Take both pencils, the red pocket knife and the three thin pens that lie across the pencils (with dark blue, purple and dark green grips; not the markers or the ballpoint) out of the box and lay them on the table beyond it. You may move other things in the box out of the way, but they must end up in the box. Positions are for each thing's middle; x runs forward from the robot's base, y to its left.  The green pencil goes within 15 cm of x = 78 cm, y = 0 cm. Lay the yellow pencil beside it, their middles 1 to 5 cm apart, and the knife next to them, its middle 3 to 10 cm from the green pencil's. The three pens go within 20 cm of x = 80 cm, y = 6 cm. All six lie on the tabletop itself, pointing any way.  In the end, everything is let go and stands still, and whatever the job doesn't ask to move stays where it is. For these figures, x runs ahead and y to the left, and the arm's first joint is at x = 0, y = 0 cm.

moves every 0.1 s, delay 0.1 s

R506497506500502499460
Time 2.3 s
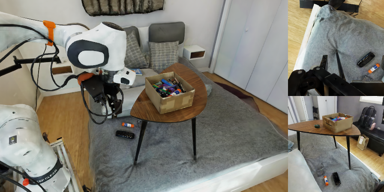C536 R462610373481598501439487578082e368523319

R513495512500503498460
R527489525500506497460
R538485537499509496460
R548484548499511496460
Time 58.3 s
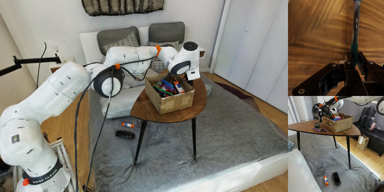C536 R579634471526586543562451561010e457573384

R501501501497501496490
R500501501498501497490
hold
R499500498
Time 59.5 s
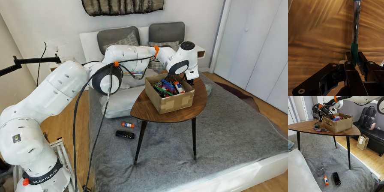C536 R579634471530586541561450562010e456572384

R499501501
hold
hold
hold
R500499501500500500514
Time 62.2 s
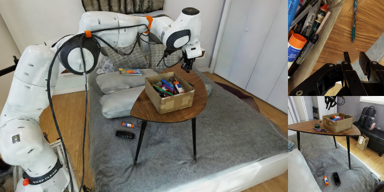C536 R561598448520592535560460569017e439539370

R425513437496497501500
R429526440496497501500
R435532445497497501500
R450533458498497499500
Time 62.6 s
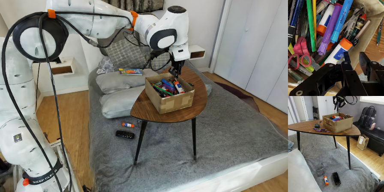C536 R541602432516594530560466573017e424525360

R464532468499498498500
R480521480500498497500
R493510489501499497500
R503500495502499496500
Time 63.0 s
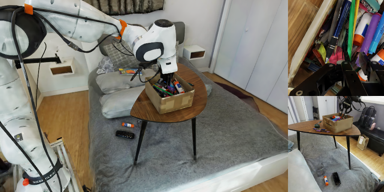C536 R530612424514595528559469574017e417521354

R508494498502499496500
R510493499502499496500
R511493500502499496500
R509494500502500497500
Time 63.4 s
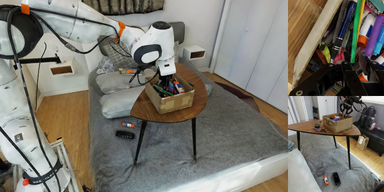C536 R530611423516594529558467574017e416520353

R506497501
R503498502
R501499503
R500500502
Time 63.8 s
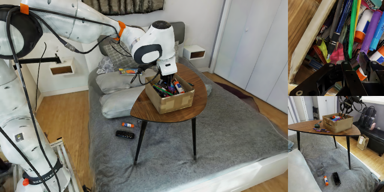C536 R532610423518594530558465574017e415520353

hold
hold
hold
R502510504
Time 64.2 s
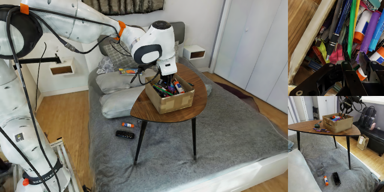C536 R532610424518594531558465574017e416520353

R504519506
R504520506
R506523507
R506522508
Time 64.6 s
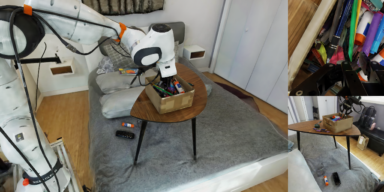C536 R532614425517593531558465574017e417521354

R506521508
R506518507
R505516507
R505514506
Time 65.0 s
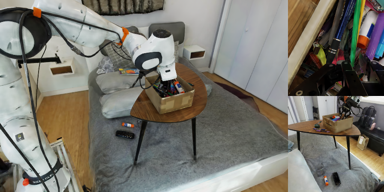C536 R533619426518594531558465574017e419522356

R504513506
R504513506
R504512506
R504510506
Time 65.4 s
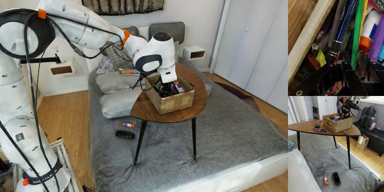C536 R533622427518594531558465574017e420523357

R503508505
R503505505
R503504504
R503504504
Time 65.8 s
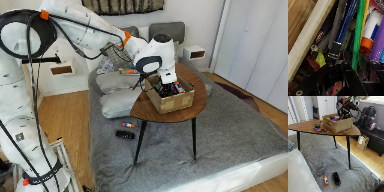C536 R533623427518594531558465574017e420523358

R503504504
R503503503
R503503502
R503503501
R503503501
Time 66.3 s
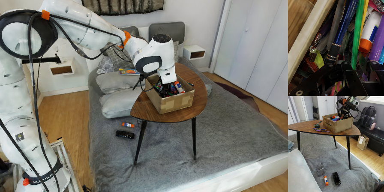C536 R534623428518593531558465574017e421523358

R502502499
R501502499
R501502499
R501502499
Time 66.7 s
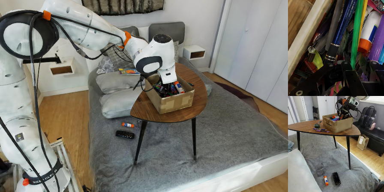C536 R534623428518593531558465574017e421523359

R501502499
R501502499
R501502499
R501502499
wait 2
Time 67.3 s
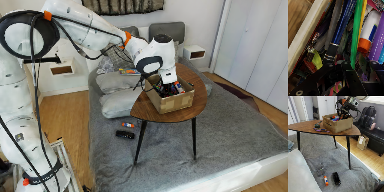C536 R535623428518593531558465574017e421524359

R498500498
R497500498
R497500498
R497500498499499501482
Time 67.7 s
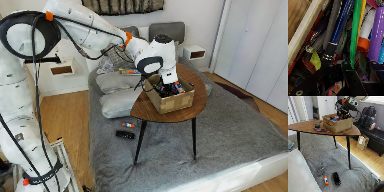C536 R535623429518593531558465574017e422524359

R497500498499499501482
R497499498499499501485
R497498498500499500492
R497498498500499500492
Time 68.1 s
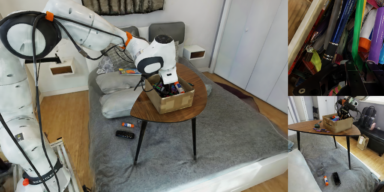C536 R535624428518594530558465574008e422524359

R497498498500499500492
R497498498
R497498498
R497498498
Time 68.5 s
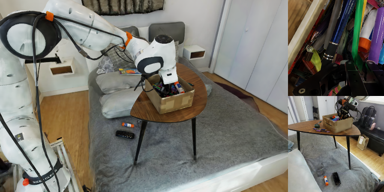C536 R535624428518594530557465574008e422524359

R497498498
R497498498
R497498498
R497498499
R497499499
R497499499
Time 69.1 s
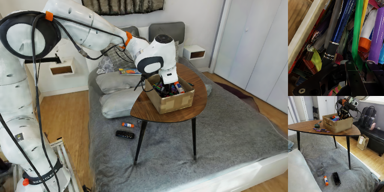C536 R534624428517594530557466574008e422524359

hold
hold
hold
R502500502
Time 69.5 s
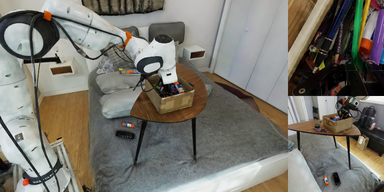C536 R533623427516594530557466574008e421523358

R503500502
R502496501501502500492
R501491500501504502492
R500484499502507503492
R499477497503510504492
R500471497497508505492
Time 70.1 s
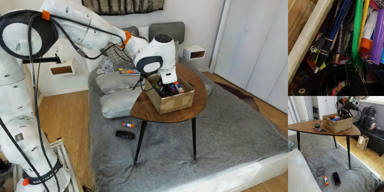C536 R533622427516594531560466572008e421523358

R502468498490506506492
R517464506488504505492
R533461514489504503492
R547467522494504501492
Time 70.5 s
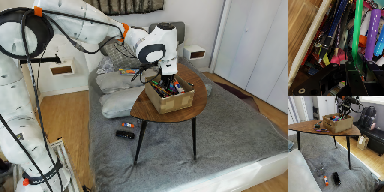C536 R533611426512597523564475573008e421523358

R556476525496504500492
R559485527498504499492
R550493523498504499492
R550495525501503498492
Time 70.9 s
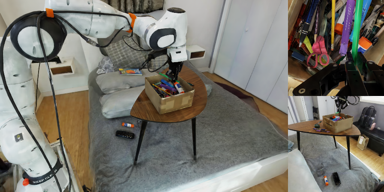C536 R545603430513597520564476573008e428528363

R551495527503503498492
R554493529505502497492
R546495526504501498492
R547500527505500497492
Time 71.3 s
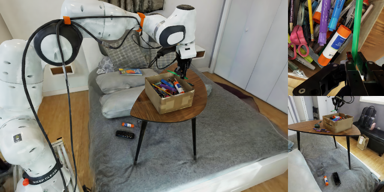C536 R556601434516596522565473571008e436535368

R548503530506498496492
R552506532507497495492
R544506528506498496492
R545512529506497495492
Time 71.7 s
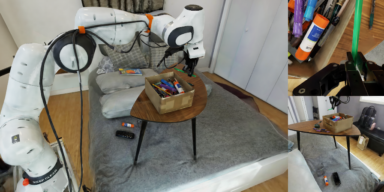C536 R567601439520594527563467570008e444543371

R546517530507495494492
R547519531508494493492
R545528530507492492492
R543536530507491491492
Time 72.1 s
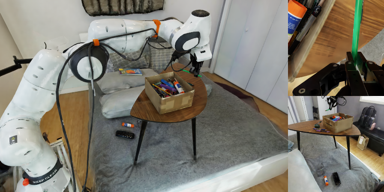C536 R577605444523592532558461572008e452552373

R535533527506492491492
R525538524504490493492
R517541521502489494492
R512537518501489496492
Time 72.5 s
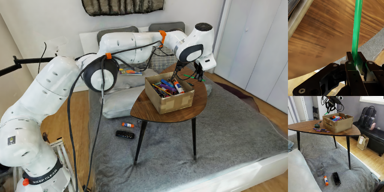C536 R584616448525590535548457577008e457561375

R506535515501491497492
R503531513500493498492
R501527511500494498492
R500524510500495499492
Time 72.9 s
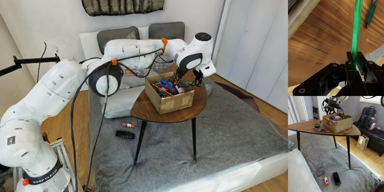C536 R584625450523591535541458581008e459566375

R499522509500496499492
R500517508501497499492
R501516508
R502515508
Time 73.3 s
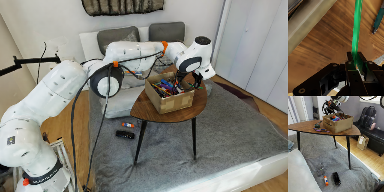C536 R583629450521591535538459583008e459567376

R503516507
R503517507
R503518507
R503517508
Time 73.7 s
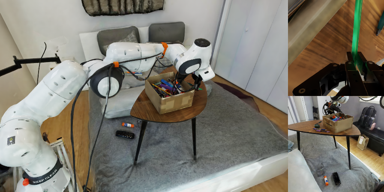C536 R583632450521591535537460584008e459567376

R502513508
R502510508
R502508508
R502507508
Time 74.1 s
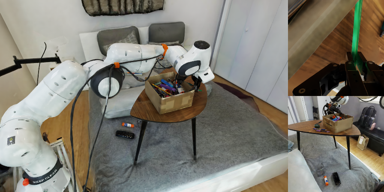C536 R583633450521591535537460584008e460567376

R502507508
R502507507
R502505505
R502503503
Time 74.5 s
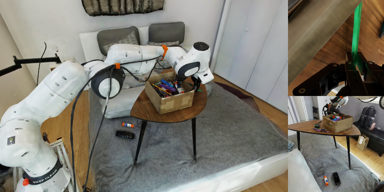C536 R583635451522591536537458583008e460568376

R501500502
R501498501
R501497501
R501498501
R501498501
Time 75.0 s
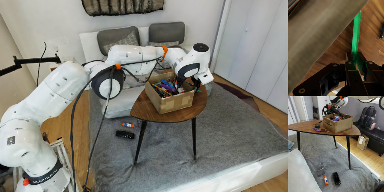C536 R584635452522590536537458583008e460569376

hold
hold
hold
hold
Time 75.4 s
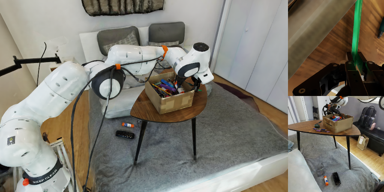C536 R584635452523590537537457583008e460569377

hold
hold
hold
R498500499
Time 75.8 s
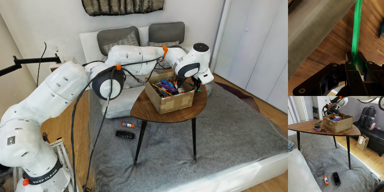C536 R584635452523590537537457583008e460569377

R499500498
R499500498500500500514
R499499498500501500508
R499499498500501500508
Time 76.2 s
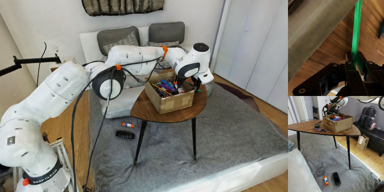C536 R584635452522590537537457583015e460569377

hold
hold
hold
hold
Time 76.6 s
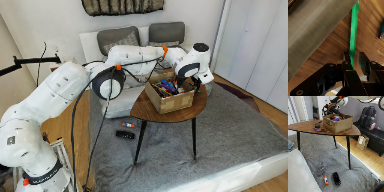C536 R584635452522590537537457583016e460569377

hold
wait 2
R499490500
R500481501
R496462499498501501500
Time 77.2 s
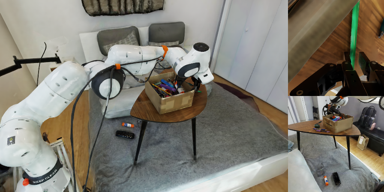C536 R584633452523590537537457582016e460567376

R491446497497501502500
R480435493494502505500
R471431489492504507500
R457438484490506510500
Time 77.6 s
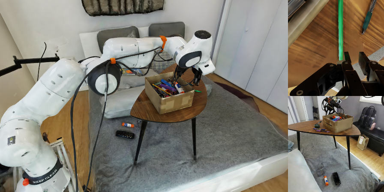C536 R579616451520592535541460582016e457562375

R448446481488507512500
R437463478487509514500
R430476475486510515500
R424494472486510515500
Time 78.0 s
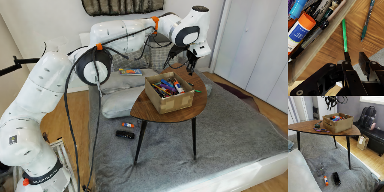C536 R563600446510596525552474582016e450551374

R421506471486509515500
R421519470487508514500
R423526471488508513500
R436530475490506510500
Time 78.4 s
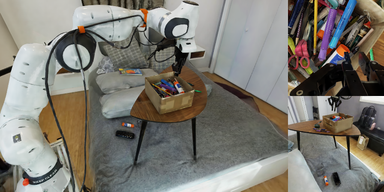C536 R542603440497599514561491578016e439539372

R448531480492504507500
R469521487495502503500
R486511492497501499500
R498502496498501497500
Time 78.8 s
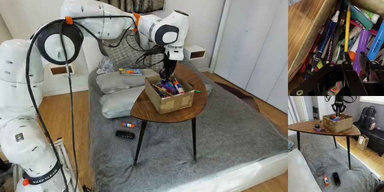C536 R528611435488599509564500577016e432533369

R503498498498501497500
R505497500498500497500
R506497502498500496500
R506498503498500497500
